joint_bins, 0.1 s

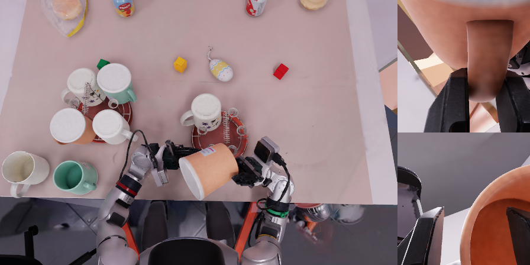R joints -22 -20 -19 -13 97 64 57, 203 -84 288, -4 66 75, 75 52 -41, 40. L joints -39 25 -35 20 -37 -59 -53, 244 -32 219, -10 -88 47, -74 -25 -63, 16. Camera 137 -5 853, 26 -3 -97, -2 -100 2

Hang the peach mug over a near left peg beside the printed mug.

129 124 127 135 120 129 142 123 130 133 128 123 125 129 128 0
